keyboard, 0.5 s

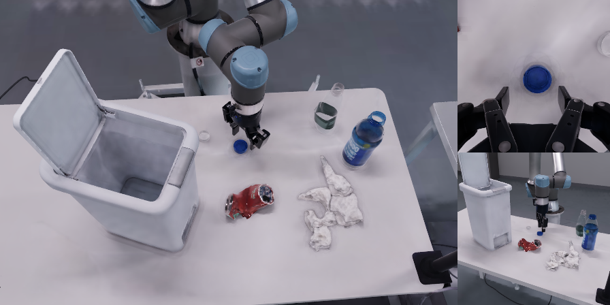R 45 907 536, 0 100 0, -71 0 71, 61. Camera 953, 0 88 48, 100 0 0

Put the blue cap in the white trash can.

> d1 f9
